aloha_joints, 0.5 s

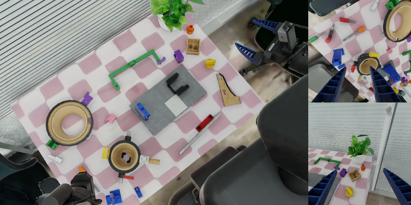R joints 28 -8 -31 -131 97 -51 33, 339 -311 243, 93 27 -26, 27 -96 -3, 102. L joints 58 91 45 -130 91 56 5, 247 376 205, 21 -15 -97, 87 -42 25, 51. Camera 153 208 1120, 20 -15 -97, -59 -81 0
[1.021, 1.585, 0.792, -2.277, 1.592, 0.984, 0.084, 0.50, 0.497, -0.132, -0.536, -2.290, 1.689, -0.882, 0.570, 1.00]

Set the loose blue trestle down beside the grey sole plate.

[1.093, 1.993, 0.409, -2.001, 2.043, 0.701, 0.342, 0.48, 0.497, -0.132, -0.536, -2.290, 1.689, -0.882, 0.570, 1.00]
